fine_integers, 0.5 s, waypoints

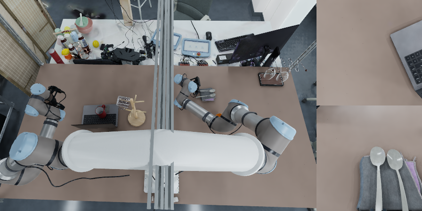R 703 -321 38, 7 -65 -76, -99 -11 0, 12. L 437 788 237, 4 6 -100, -33 -94 -7, 88. Camera -171 -4 1634, 41 2 -91, 2 -100 -1
70267,-32060,3841,19152,-17214,7123,1208,43697,78756,23718,-30301,5211,-518,8760

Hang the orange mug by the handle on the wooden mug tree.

70297,-31585,5855,19134,-17233,7114,2419,43698,78755,23718,-30301,5210,-519,8760
